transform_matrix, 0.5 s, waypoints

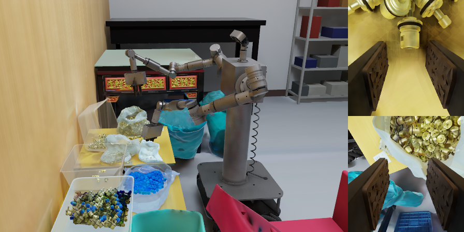R 587 -381 285, -12 6 -99, 90 -41 -13, 32. L 533 -60 18, 27 -1 -96, -69 -70 -19, 33. Camera 552 1775 902, -10 -93 -34, -99 10 0
right matrix: 0.414 0.902 -0.121 0.587 0.910 -0.410 0.057 -0.381 0.001 -0.134 -0.991 0.285; gripper: 0.032
left matrix: 0.669 -0.692 0.272 0.533 -0.716 -0.698 -0.011 -0.060 0.197 -0.187 -0.962 0.018; gripper: 0.033

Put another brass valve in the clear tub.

right matrix: 0.417 0.900 -0.129 0.590 0.909 -0.414 0.049 -0.380 -0.009 -0.138 -0.990 0.286; gripper: 0.030
left matrix: 0.667 -0.694 0.272 0.531 -0.718 -0.696 -0.017 -0.064 0.201 -0.184 -0.962 0.016; gripper: 0.000
